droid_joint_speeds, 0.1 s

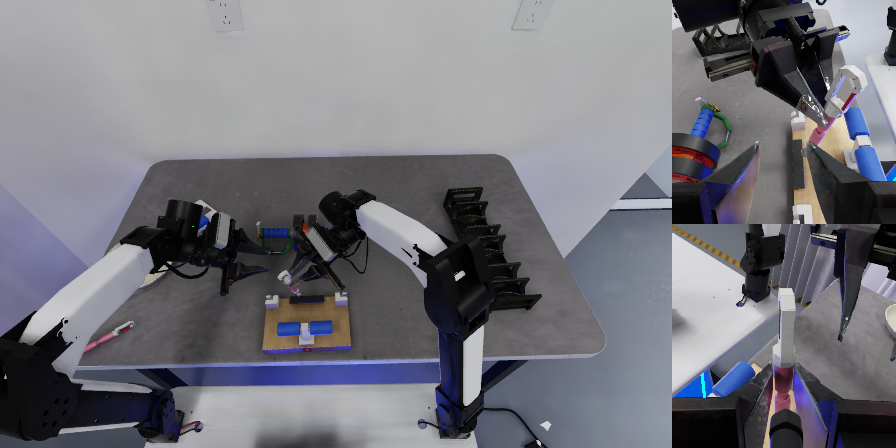R joints 35 110 92 -65 -62 -94, 237 38 199, -45 77 -46, 81 57 15, 13. L joints -13 77 60 -38 54 61, 272 97 222, 13 -86 -49, -99 -6 -15, 35. Camera -126 -53 815, 64 -1 -76, -1 -100 0

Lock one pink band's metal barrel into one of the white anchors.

[0.01, -0.04, 0.03, 0.05, 0.14, 0.11, 1.00, -0.10, -0.02, -0.48, 0.36, 0.06, 0.15, 0.59]
